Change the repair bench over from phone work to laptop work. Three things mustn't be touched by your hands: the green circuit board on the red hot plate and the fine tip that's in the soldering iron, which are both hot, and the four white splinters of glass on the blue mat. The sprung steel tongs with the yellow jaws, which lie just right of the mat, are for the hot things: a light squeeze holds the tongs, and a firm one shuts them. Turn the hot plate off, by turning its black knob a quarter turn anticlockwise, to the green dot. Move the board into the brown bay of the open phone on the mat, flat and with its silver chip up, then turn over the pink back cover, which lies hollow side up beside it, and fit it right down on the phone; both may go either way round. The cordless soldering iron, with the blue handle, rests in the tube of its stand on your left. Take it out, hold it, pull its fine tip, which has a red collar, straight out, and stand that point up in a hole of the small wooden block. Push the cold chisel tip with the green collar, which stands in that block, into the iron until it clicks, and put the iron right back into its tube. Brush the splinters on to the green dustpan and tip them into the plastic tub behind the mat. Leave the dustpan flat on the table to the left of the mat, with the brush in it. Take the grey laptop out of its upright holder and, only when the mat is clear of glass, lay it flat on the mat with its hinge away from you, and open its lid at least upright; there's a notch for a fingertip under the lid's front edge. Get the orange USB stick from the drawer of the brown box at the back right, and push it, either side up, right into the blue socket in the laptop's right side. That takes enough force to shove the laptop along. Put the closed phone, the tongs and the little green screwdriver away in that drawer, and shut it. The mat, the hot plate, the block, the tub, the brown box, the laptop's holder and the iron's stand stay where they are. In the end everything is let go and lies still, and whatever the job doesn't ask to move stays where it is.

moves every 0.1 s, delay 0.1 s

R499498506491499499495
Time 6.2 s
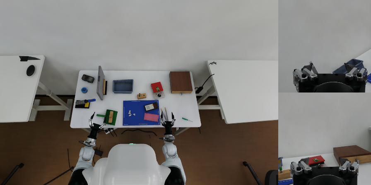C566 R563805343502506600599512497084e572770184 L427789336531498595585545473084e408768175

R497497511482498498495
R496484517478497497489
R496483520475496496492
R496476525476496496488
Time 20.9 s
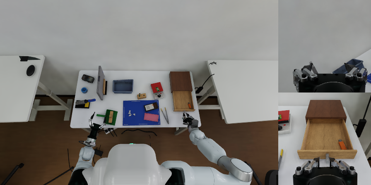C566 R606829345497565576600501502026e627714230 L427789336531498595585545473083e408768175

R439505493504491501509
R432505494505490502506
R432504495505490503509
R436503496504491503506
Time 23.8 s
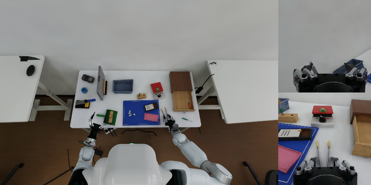C566 R566843346480557580597501524038e617746223 L427789336531498595585545473083e408768175

R499501500500500500484
R499501499500500500495
hold
hold
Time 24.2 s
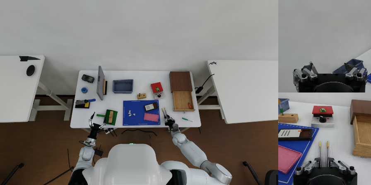C566 R566843346480557580597501524021e617745224 L427789336531498595585545473083e408768175

hold
R500500499500500500507
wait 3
R500484504
R500468508
R495454522495496498500
R490453530489493496500
R484444549487491494500
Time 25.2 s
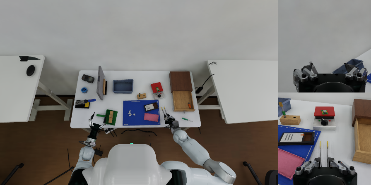C566 R565837346479563575597502525021e620740225 L427789336531498595585545473083e408768175

R480443557485490493500
R480450569491493497500
R483462574496496499500
R494485573498497498500e492473580
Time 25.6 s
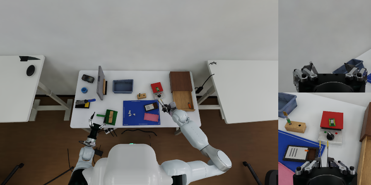C566 R557822364476581554593502538021e617742246 L427789336531498595585545473083e408768175

R502492582e482484574
R503494577
R497493560503500500500
R493497529
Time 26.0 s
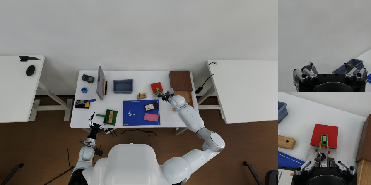C566 R558822389477582552592501539021e612738269 L427789336531498595585545473083e408768175

R496498511e496496510
R498497503e500494504
R501496503
R502495504
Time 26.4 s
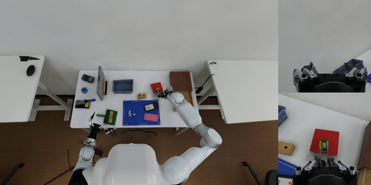C566 R556822393476582552592501540021e610738274 L427789336531498595585545473083e408768175

R501497503
R501498502
R500498501
hold
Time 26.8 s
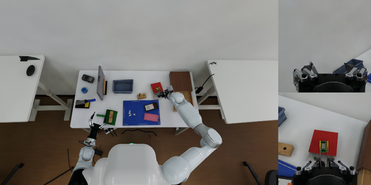C566 R556821393477582553592501539021e610738274 L427789336531498595585545473083e408768175

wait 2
R500504500
R500507499500498500500
R501510497500497500500
R501510497499497500500e502488506
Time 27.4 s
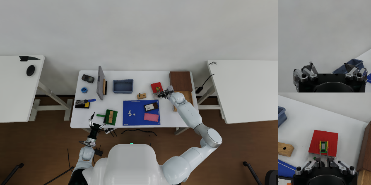C566 R556822394475581553591501541021e610737274 L427789336531498595585545473083e408768175

R501507498e502485507
R504504501
R502503503
R501505500
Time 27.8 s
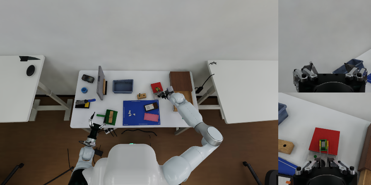C566 R556825393474582552590501543021e610734276 L427789336531498595585545473083e408768175

R499503499500500500490e500493504
R499502499e501493503
R501500500500500499481
R501499501500500499484
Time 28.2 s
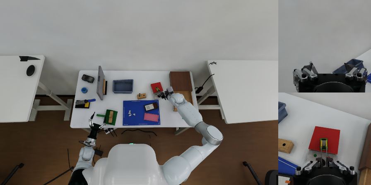C566 R556826393474582552591501543015e610733277 L427789336531498595585545473083e408768175

R500501499500500500486
R499501499500500500486
R499501499500500500486
hold
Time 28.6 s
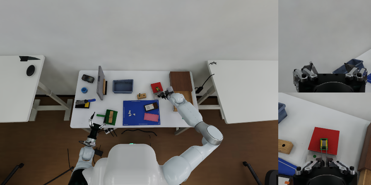C566 R556826393475581552591501542015e610733277 L427789336531498595585545473083e408768175

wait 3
R499491496
R498481492499501499490
R496485479499503497490
R493493468499505496490e511489486
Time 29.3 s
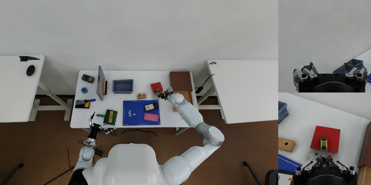C566 R556822390477583552591500541015e612731275 L427789336531498595585545473083e408768175

R487505448497506495490e512491483
R487506440497507493490
R483510438497506495490
R483517438497504497490
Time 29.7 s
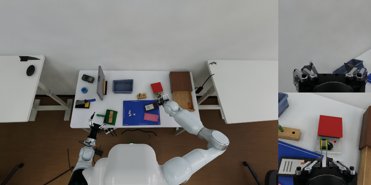C566 R552823371490585551595493531015e616729269 L427789336531498595585545473083e408768175

R488519451498502498490
R491520462
R496512480e502497498
R499506491e501495501
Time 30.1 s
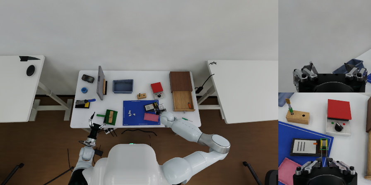C566 R548829354493586550596491528015e617731264 L427789336531498595585545473083e408768175

R502498502
R501497503
hold
hold
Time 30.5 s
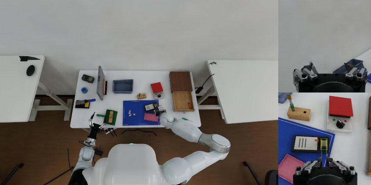C566 R548830353493586550595491528015e618730265 L427789336531498595585545473083e408768175

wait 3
R500502501
R499504502499500500490
R499506502
R497506501
R496505500
R494504500e497496509
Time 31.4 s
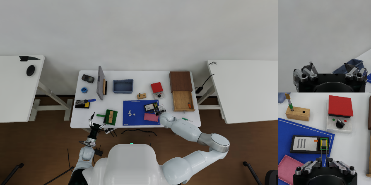C566 R548831354494587549596491528015e617730266 L427789336531498595585545473083e408768175

R495503501e497495510
R496500504
R498498505
R498500502
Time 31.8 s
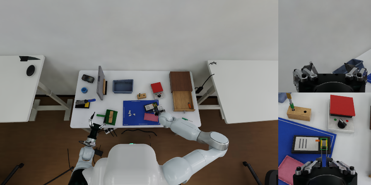C566 R547832354493587549596491528015e616729268 L427789336531498595585545473083e408768175

R499501500500500500514
R499501500500500500506
hold
hold
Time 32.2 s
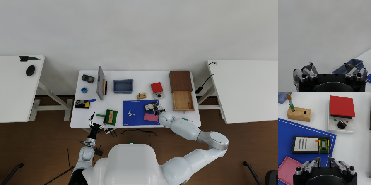C566 R547832355493587549596491528024e616729268 L427789336531498595585545473083e408768175

hold
hold
R500501499500500500507
hold
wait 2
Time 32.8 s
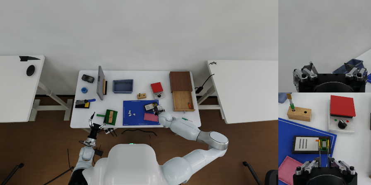C566 R546832354493587549596491528023e616729268 L427789336531498595585545473083e408768175

hold
R499487500 L496503502498500491500
R497474500 L491506504497500482500
R486469501503497502500 L488510507496500476495
R477474500505495504500 L487513508495500472495
R472479495505493505500 L488513508495500472493
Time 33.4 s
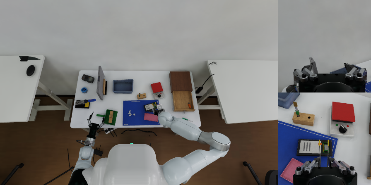C566 R543824354491586550595492530023e617727267 L422791338529493595594518472081e407769177

R471479494505493504500 L488513507495500472495
R471479494505493504500 L487513507495500472494
R469479495505493505500e500494503 L487513508495500472500
R470480495505493504500e500494504 L487512508495500472495
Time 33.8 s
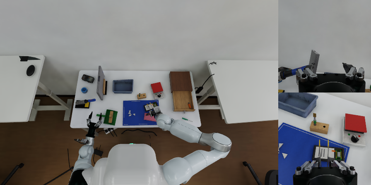C566 R531817351480581555592496539023e618726266 L417797341524487596593475473074e405771181

R470479495505493504500 L487512508496500472500
R468479495505493505500 L486512508496500472495
R468480494504493504500 L485512508495499471500e501506508
R468480494504493504500 L485511508495499472494e500505508
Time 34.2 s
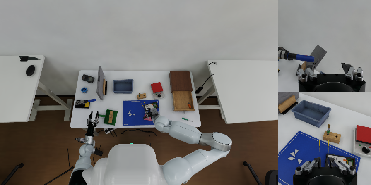C566 R519809349471576558588498547023e618725268 L411802344518484597574437476068e406774184

R467478495505492505500 L488511508495500472500
R468478495505493505500 L486511508495500471494
R468479495505493504500 L484510508496499471500
R467479494505493504500 L484510508496499472495
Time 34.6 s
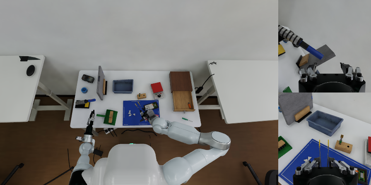C566 R507802347461571559583500556023e617726269 L406807346511485598540410482062e407776187

R467478494505493505500 L485511508496499472500
R469480494505493505500 L484511508495499472495e499504508
R472482495505493504500 L484511508495499472500e496503508
R483489497502496502500 L485510508495500472494
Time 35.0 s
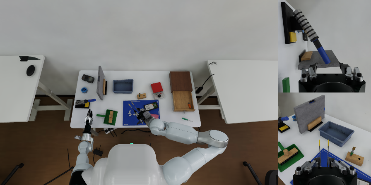C566 R495795345451564559577501563023e615727272 L401811349504487599499401487057e409779190

R493495499 L485511508495500472500
R499498501 L486508515497499476495
L489507521497499481500
L495503530499500490500e493508526
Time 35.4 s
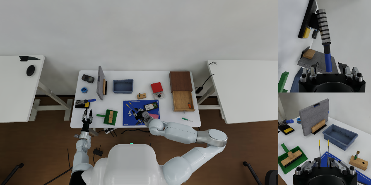C566 R492793344449563559576501565023e614727273 L396815354500493600462408493051e409781195

L498500535e491508531
L501500523
L501500508
L500502500
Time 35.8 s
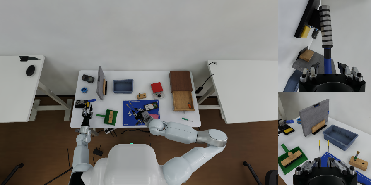C566 R492793344449563559576501565023e614727273 L395815364499492600457410493050e407784204

hold
hold
L501501509
L501501516499499499500
L501498514
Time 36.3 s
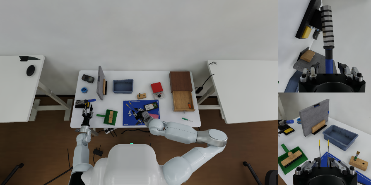C566 R492793344449563559576501565023e614727273 L395816365499493600457410494050e407784205

L501498512
L501501511e495501510
L502500511e494500510
L502499509
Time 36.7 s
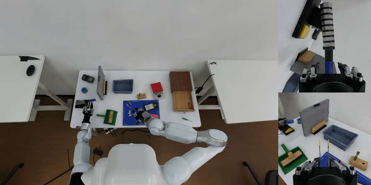C566 R492793344449563559576501565023e614727273 L396816370498494600456410494050e407785209

L501499507
L500499507
L500500507
L500500508
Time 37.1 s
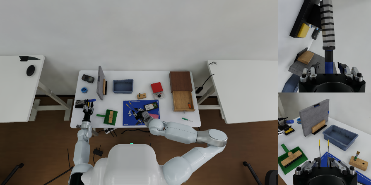C566 R492793344449563559576501565023e614727273 L396815373499493600456410494050e406785212

L500500506
L500500503500500501460
L501500501500500501460
L501500501500500500461
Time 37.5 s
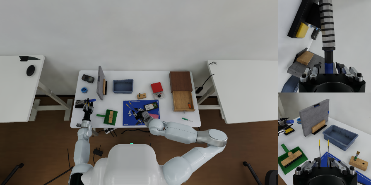C566 R492793344449563559576501565023e614727273 L396815375498493600456410493030e406786213

L501500501500500500479
L501500500500500500479
L500500500500500500479
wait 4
L510495500
L519489499
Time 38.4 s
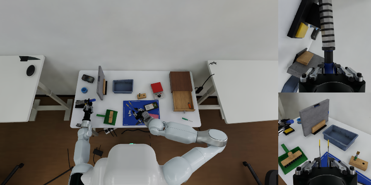C566 R492793344449563559576501565023e614727273 L396815375498494600457410493022e406786213

L532482498
L540476499
L542473499
L543473497e504499492
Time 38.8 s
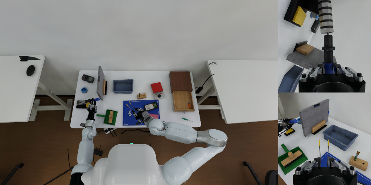C566 R492793344449563559576501565023e614727273 L407810375498494600457410494022e410786211

L543475496e500498493
L540476497
L529485491502503510490
L521493484503504521490
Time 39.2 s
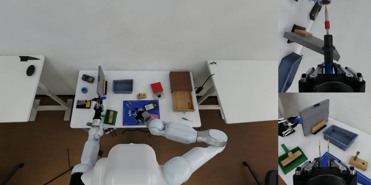C566 R492793344449563559576501565023e614727273 L423801374499493600460409494022e411786208

L515500479503504527490
L518499478503505527490e474487488
L520499479504505528490e475487490
L521499480504505528490
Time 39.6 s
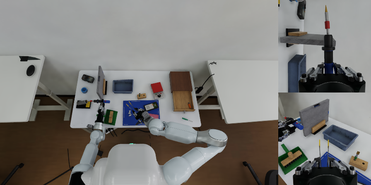C566 R492793344449563559576501565023e614727273 L429801367508491599497400491022e404782204

L524502484505506527490
L525504487505506527490
L528507491506505527490
L530508495507505527490
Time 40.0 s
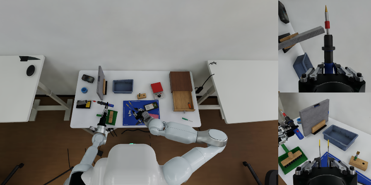C566 R492793344449563559576501565023e614727273 L437802362517490598532406485022e397779203

L533511499508506527490
L534513502508506527490
L536515504508506527490e506508518
L537515505509507526490e508509519
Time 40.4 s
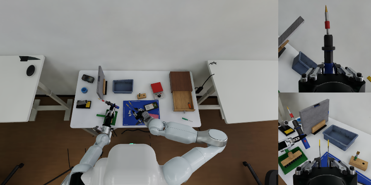C566 R492793344449563559576501565023e614727273 L451806361531490595568433470022e396780210

L537515506509507526490
L536515506509506527490
L537514506509506526490
L538514505508506526490
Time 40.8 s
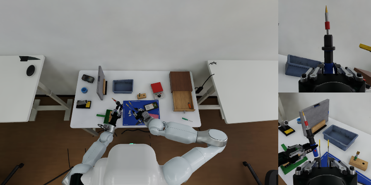C566 R492793344449563559576501565023e614727273 L466812364543493590585469457022e398783218

L532512505507505522490
L527509504506505517490
L514506502503503509490
L505501501
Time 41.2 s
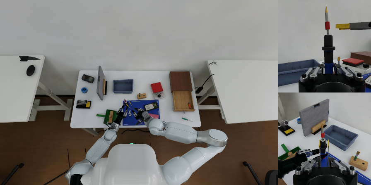C566 R492793344449563559576501565023e614727273 L477816366551499586586499449022e400785225

hold
hold
R497499505501500501500
R495499509
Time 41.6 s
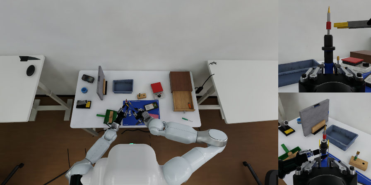C566 R492793344449563559576501565023e614727273 L478816366551499586586500449022e400785225

R495499508
R494498506
R493499506
R493499506
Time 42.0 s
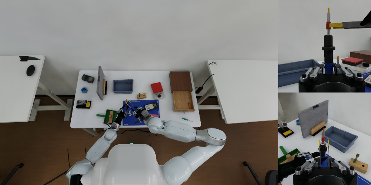C566 R491793347449562559576501565023e613728275 L478816366551499586586500449022e400785225

R493499505
R493499505
R493499505
R495499503501500500490
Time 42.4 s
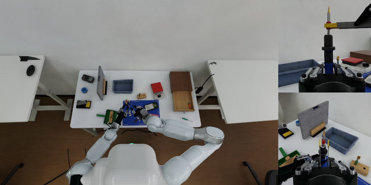C566 R489793350448562559576501565023e611729277 L478816366551499586586500449022e400785225

R497499502
R498500500500499500479
R498500499500499500482
R500500500500500500486
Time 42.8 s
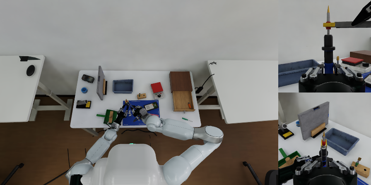C566 R488792350448562559576501565015e610729278 L478816366551499586586500449022e400785225

R500500500500500500486
R500500500500500500486
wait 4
R500495500
R500491500
R500482501
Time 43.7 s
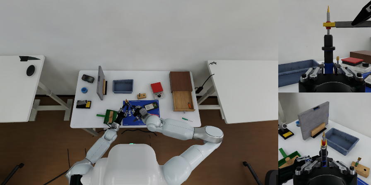C566 R488792350448562559576501565015e611728278 L478816366551499586586500449022e400785225

R500475501
R500468501
R500465501
R513477512
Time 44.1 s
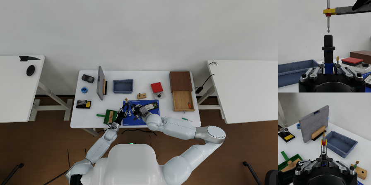C566 R488783350448562559576501565015e612725278 L478816366551499586586500449022e400785225

R526491523
R538513526501504499490
R538523523500507499490
R537540517498508500490e506501488
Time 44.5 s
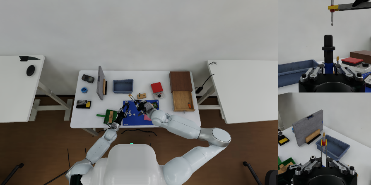C566 R497781358449561561577500564015e615722274 L478816366551499586586500449022e400785225

R540548518499508500490
R543554517498509499490
R543554517498509499490
R540552515499508500490
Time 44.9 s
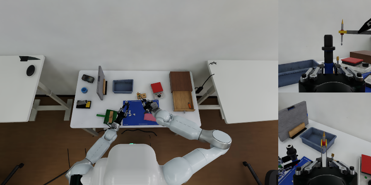C566 R512797366456561567584501554015e617724270 L478816366551499586586500449022e400785225

R540551515499508500490
R527545514498506499490
R514538515498504499490e490521506
R497529518e486523511
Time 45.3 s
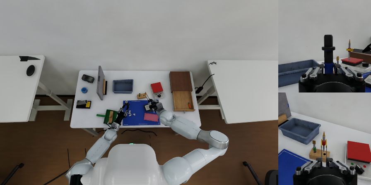C566 R526814374464561570589500546015e615728270 L478816366551499586586500449022e400785225

R490527519
R489516510
R492505503
R496501499
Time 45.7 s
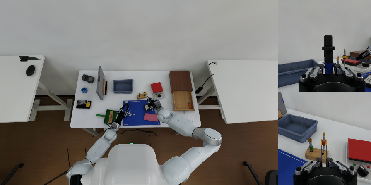C566 R524822380465562570589500545015e611735274 L478816366551499586586500449022e400785225

hold
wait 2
R499504499
R499507499
R500509498
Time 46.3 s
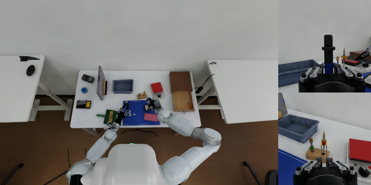C566 R524823380464561570589501545015e611735274 L478816366551499586586500449022e400785225

R499507498
R500507498
R499508499
R500508499
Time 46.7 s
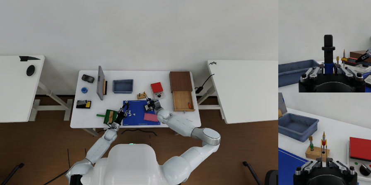C566 R524825380464561570589501545015e610736274 L478816366551499586586500449022e400785225

R499505498
R500502499
hold
hold
